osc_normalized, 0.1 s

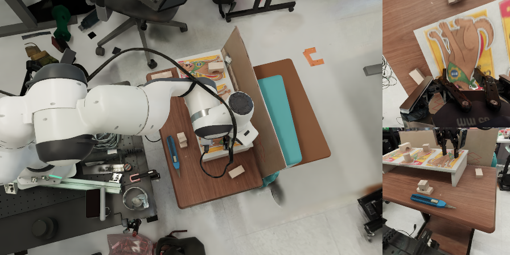R 660 -57 91, 0 0 -100, 24 97 0, 61. Camera 459 -324 1159, 7 30 -95, 98 -21 1

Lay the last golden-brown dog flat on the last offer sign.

[-0.001, 0.001, 0.002, 0.000, 0.000, 0.000, -0.81]
